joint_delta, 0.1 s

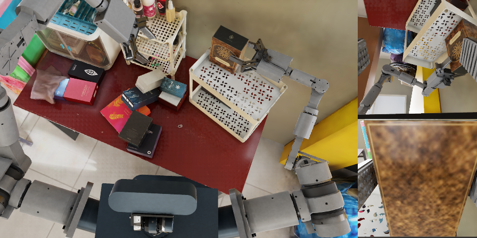R joints -78 86 127 -95 92 82 -65, 575 -242 401, 50 86 -13, 87 -50 2, 74. L joints -69 80 87 -76 138 80 -86, 455 64 564, -9 -54 -84, 99 -16 0, 80. Camera -40 -48 1334, 33 1 -94, 4 -100 0

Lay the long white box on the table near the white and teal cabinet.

R488455545460536532561502 L502504499497500497500501
